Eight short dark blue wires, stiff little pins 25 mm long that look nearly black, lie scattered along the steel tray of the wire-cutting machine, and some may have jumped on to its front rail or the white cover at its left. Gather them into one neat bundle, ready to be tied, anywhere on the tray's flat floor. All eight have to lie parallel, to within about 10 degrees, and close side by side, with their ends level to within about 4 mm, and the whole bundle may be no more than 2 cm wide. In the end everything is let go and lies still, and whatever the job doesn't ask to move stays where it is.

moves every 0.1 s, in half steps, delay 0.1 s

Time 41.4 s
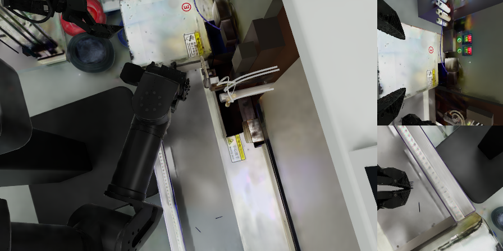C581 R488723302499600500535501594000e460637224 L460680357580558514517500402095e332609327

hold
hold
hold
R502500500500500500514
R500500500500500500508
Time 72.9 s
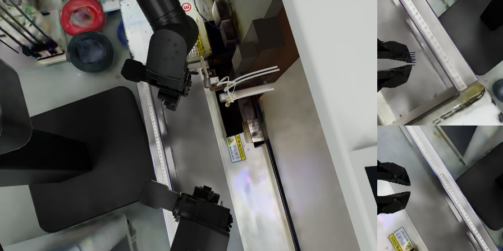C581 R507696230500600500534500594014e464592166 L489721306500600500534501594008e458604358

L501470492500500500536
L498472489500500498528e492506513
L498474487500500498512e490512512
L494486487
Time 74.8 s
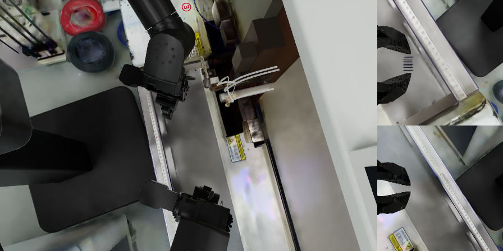C581 R507696230500600500534500594014e464592166 L488724303500600500534500594043e454610357

L502502500500500500492
L502500500500500500492
L502500500500500500487
L504500503500500500490e491512503
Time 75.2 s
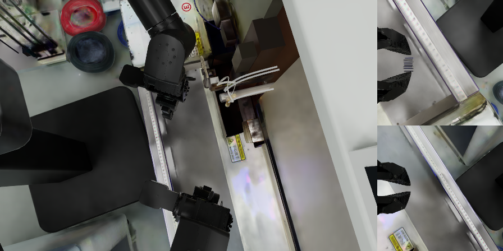C581 R507696230500600500534500594014e464592166 L488724303500600499534501594038e454610357

L503500505500500500487e489512502
L497500504500498500490
L499500504500500500487
L498502502500500500490
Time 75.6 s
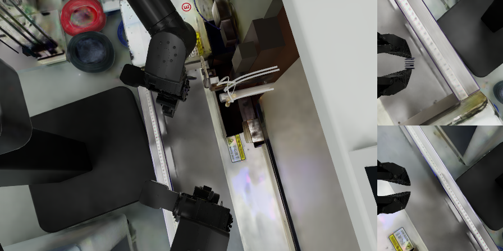C581 R507696230500600500534500594014e464592166 L488723303500600499534501594024e453611357

L499502504502500500487
L499502504502500500491
L499502506502500500494
L501504508
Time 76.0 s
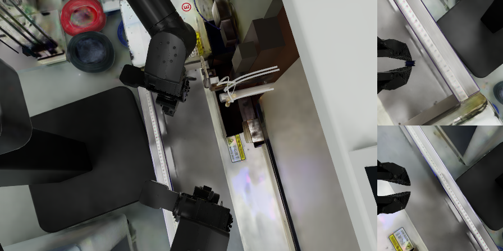C581 R507696230500600500534500594014e464592166 L488723302500600499534501594013e453611357

L501504506502500500509
L501502506502500500509
L499502506500498498508e493508505
L497502504e493508505
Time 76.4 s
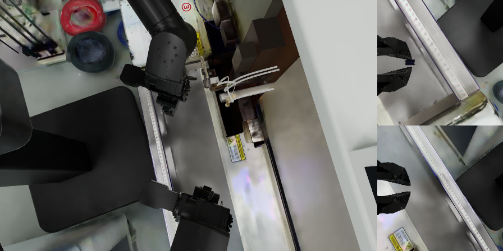C581 R507696230500600500534500594014e464592166 L488723303500600499534501594019e453611357

hold
hold
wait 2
L498492500
L498484500
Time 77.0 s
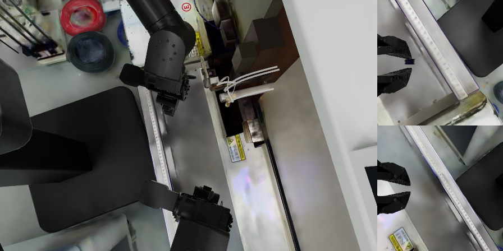C581 R507696230500600500534500594014e464592166 L488723303501600499533501594021e453612358

L502470498
L509460497
L513454496
L513452496
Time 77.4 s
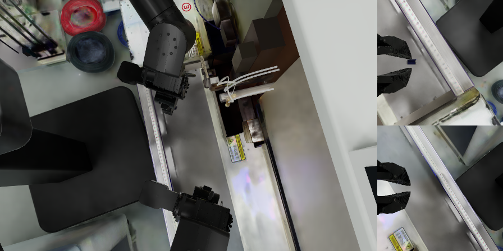C581 R507696230500600500534500594014e464592166 L487718303500600500533500594021e453610360

L511468496
L509486497e496504501
L502494498e494508499
hold
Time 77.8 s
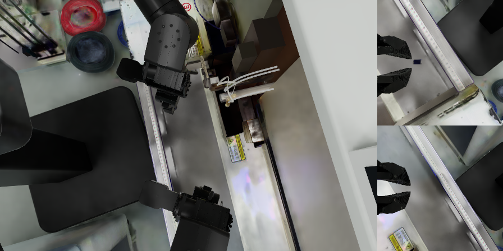C581 R507696230500600500534500594014e464592166 L489713303500600499534501594021e453609361

L504498501
L504496501
L502496500
hold
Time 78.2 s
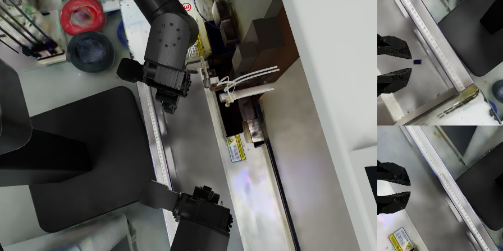C581 R507696230500600500534500594014e464592166 L489713303501600499533501594021e453609361

hold
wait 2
L499486504
L499470508
L499452528500498500494
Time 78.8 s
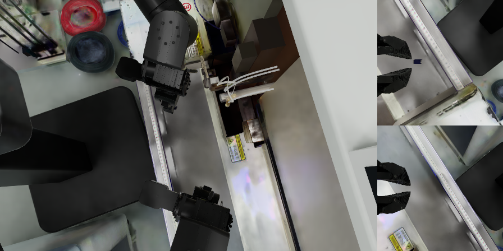C581 R507696230500600500534500594014e464592166 L488711303500600499533500594021e452609363

L496442546500496500494
L494440570
L491440582500496500500
L489446594500494500500
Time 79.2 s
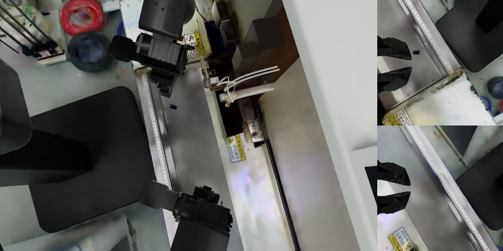C581 R507696230500600500534500594014e464592166 L486700314500600499531501595016e449604374

L489450594
L489458585500496498500
L493464574498494498500e456482551
L492476553e465490534
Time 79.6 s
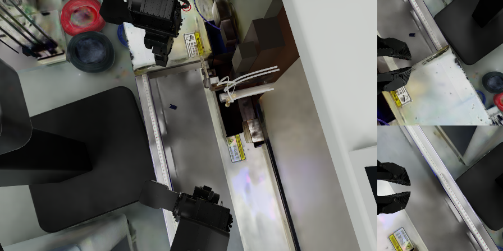C581 R507696230500600500534500594014e464592166 L484691332500600500528500596016e441598388

L495484538
L495492515
L501496506
hold
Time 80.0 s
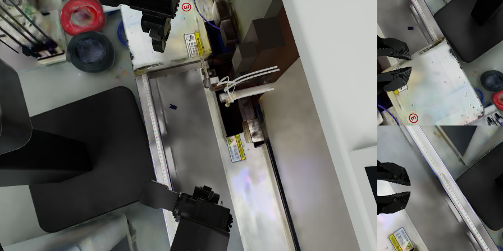C581 R507696230500600500534500594014e464592166 L483689339500600499527501596016e437596393

hold
hold
hold
hold
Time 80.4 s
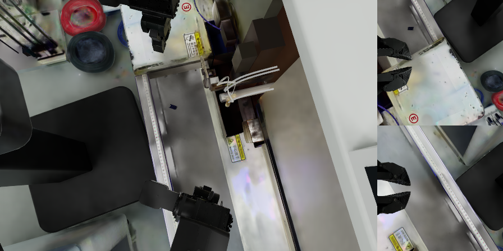C581 R507696230500600500534500594014e464592166 L483689339500600499527501596016e437596393

hold
hold
hold
hold
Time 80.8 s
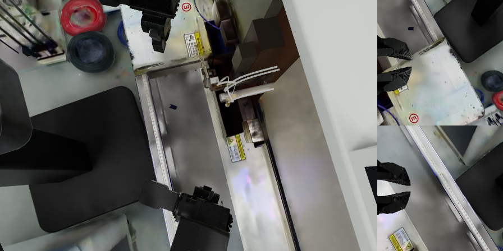C581 R507696230500600500534500594014e464592166 L483689339500600499527501596016e437596393

hold
hold
hold
hold
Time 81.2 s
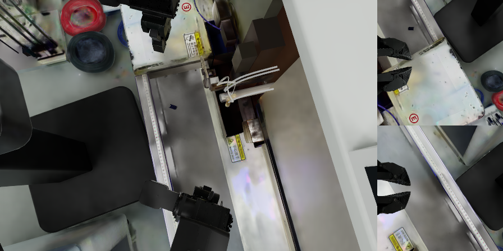C581 R507696230500600500534500594014e464592166 L483688339500600499527501596016e437596393

done
